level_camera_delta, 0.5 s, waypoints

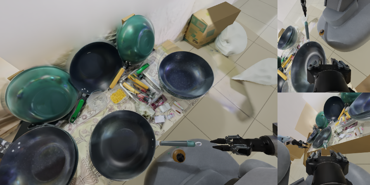R 331 596 29, -96 29 3, 24 73 63, 35. L -80 615 -143, 50 75 44, -6 53 -85, 36. Camera 746, 1 91 42, 100 -1 0

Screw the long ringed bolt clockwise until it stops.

done
